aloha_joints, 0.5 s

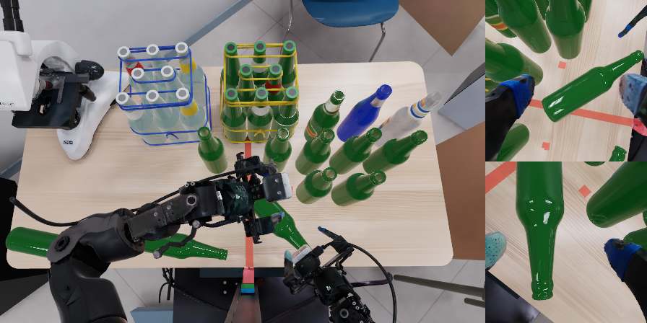R joints -35 51 -37 109 6 -23 -7, 149 -133 101, 68 29 -67, 60 -75 29, 92. L joints -49 -33 65 113 -56 -11 58, 244 -57 247, 16 -66 -73, -98 -19 -5, 74. Camera 155 -4 873, 25 2 -97, -1 -100 -2
[-0.855, -0.569, 1.140, 1.967, -0.972, -0.193, 1.017, 0.79, -0.619, 0.892, -0.645, 1.902, 0.111, -0.407, -0.130, 1.00]

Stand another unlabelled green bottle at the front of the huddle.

[-0.812, -0.775, 1.184, 2.081, -0.926, -0.285, 1.038, 0.81, -0.484, 0.737, -0.710, 1.845, -0.039, -0.319, -0.315, 1.00]
